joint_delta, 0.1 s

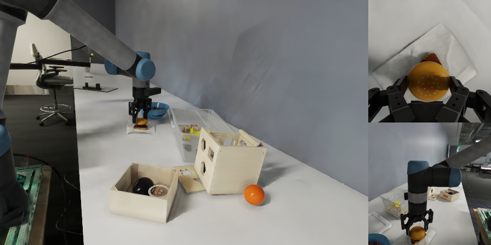R joints -160 -74 104 -121 -90 74, 480 314 46, 0 0 -100, -81 -59 0, 67. Camera 208 -633 367, 45 84 -31, 89 -44 8

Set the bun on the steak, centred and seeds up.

R501509508485501501460
